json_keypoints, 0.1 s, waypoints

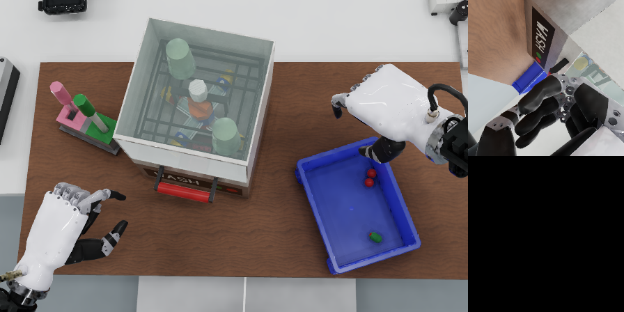R 390 -134 259, -14 47 -87, 80 57 18, 50, tips -57 105 188, -62 177 204, -63 120 151, -83 124 141, -103 129 132. L 286 197 184, 29 -88 -37, 75 -3 66, 37, tips 36 110 188, 38 182 198, 43 127 147, 64 131 139, 85 135 132. Camera 159 4 976, 26 3 -96, 2 -100 -3
{"right": {"points": [406.7, -189.7, 364.0, 361.6, -153.7, 253.2, 417.5, -113.6, 265.5], "thumb": [-56.5, 105.5, 187.8], "index": [-61.7, 176.6, 203.7], "middle": [-63.1, 119.7, 150.6], "ring": [-83.3, 124.4, 140.8], "little": [-103.3, 129.4, 131.8]}, "left": {"points": [250.6, 302.7, 228.2, 306.8, 195.8, 203.0, 264.3, 197.4, 165.3], "thumb": [35.6, 109.8, 188.1], "index": [38.3, 182.5, 198.4], "middle": [43.0, 126.7, 146.7], "ring": [64.4, 131.5, 139.5], "little": [85.4, 135.1, 132.3]}}

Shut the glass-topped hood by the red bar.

{"right": {"points": [407.2, -189.2, 364.6, 362.7, -152.8, 253.8, 417.3, -113.5, 265.9], "thumb": [-56.5, 105.8, 187.7], "index": [-61.5, 177.6, 203.6]}, "left": {"points": [248.2, 306.4, 229.7, 307.1, 199.9, 206.1, 260.2, 201.6, 164.5], "thumb": [35.6, 110.6, 188.0], "index": [38.4, 181.5, 198.4], "middle": [43.0, 126.7, 146.6]}}
